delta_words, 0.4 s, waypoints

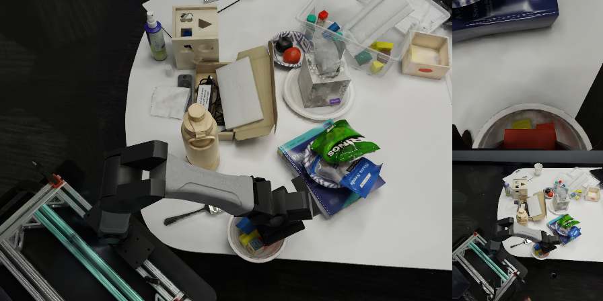R 92 912 225, 31 94 15, 38 2 -92, 56. Camera 978, 0 90 43, 100 1 0

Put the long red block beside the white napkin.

R left 37 up 90 away 14 tipaway 1 ccw 2 tipright 8 close 41
